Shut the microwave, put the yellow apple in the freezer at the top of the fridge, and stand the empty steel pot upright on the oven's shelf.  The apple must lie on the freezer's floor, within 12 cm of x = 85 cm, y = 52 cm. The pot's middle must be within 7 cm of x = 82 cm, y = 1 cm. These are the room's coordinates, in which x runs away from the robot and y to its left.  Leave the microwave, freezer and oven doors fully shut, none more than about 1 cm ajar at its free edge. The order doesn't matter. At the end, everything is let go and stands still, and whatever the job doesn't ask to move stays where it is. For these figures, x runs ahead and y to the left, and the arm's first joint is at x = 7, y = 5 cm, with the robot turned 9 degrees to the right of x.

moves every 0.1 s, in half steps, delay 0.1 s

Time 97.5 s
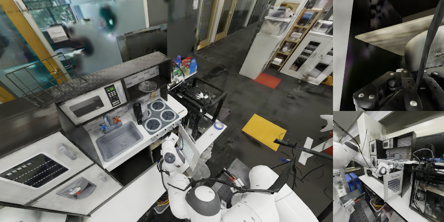C548 R494732402491550586401502489008e533653257

hold
hold
hold
hold
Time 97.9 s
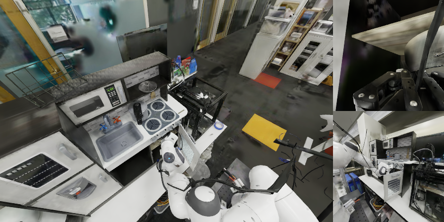C548 R494732402491550586401501489008e533654257

hold
hold
R500496498
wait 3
R502506498
R502512498
R502512498
R502518498
R502524498
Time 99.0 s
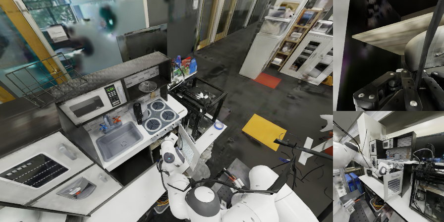C548 R494732402491550586401501489008e533654257

R500524498
R500528498
R500528500
R500500500
